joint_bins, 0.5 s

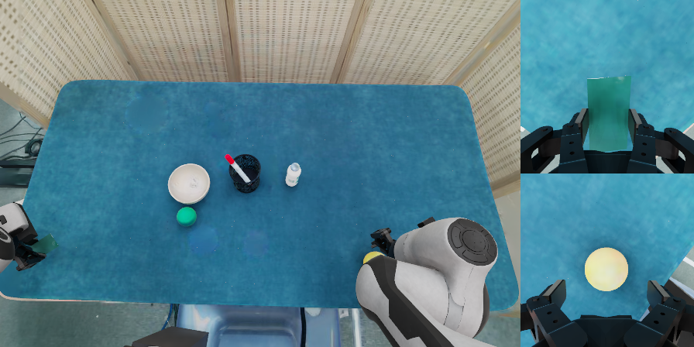R joints -8 -12 3 -165 1 153 2, 349 -284 104, -1 0 -100, -81 -59 1, 85. L joints 3 11 49 -149 -15 157 63, 256 609 71, -1 4 -100, -69 -73 -2, 41. Camera 244 6 876, 35 6 -93, 14 -99 -1

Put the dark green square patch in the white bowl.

128 128 128 128 128 129 128 255 130 129 126 129 126 127 129 3
